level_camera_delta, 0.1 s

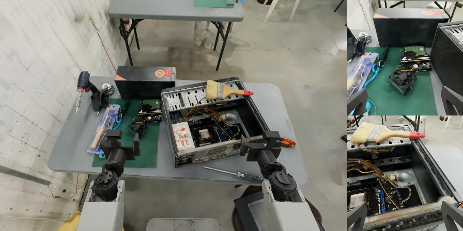R 313 617 282, 3 39 92, 100 -2 -2, 89. L -191 605 285, 1 38 93, 100 0 -1, 89. Base. Head 0 58. Camera 839, 0 85 53, 100 1 0

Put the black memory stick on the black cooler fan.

R500500500500500500499 B510501500
